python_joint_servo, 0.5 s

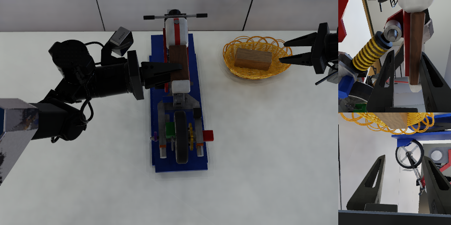R joints -7 139 -125 57 54 114, 482 -252 119, 29 77 -57, -93 35 1, 46. L joints -26 117 -57 -62 -54 -85, 362 9 205, 17 -99 2, -11 0 99, 29. Camera 37 12 684, 45 1 -89, 2 -100 0
right.servo_j([-0.117, 2.424, -2.185, 1.000, 0.944, 1.993])
right.gripper.move(0.046)
left.servo_j([-0.447, 2.045, -0.999, -1.075, -0.945, -1.488])
left.gripper.move(0.029)

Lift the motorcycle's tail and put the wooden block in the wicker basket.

right.servo_j([-0.124, 2.405, -2.218, 1.050, 0.947, 1.984])
left.servo_j([-0.451, 2.077, -0.954, -1.135, -0.951, -1.460])
left.gripper.move(0.030)
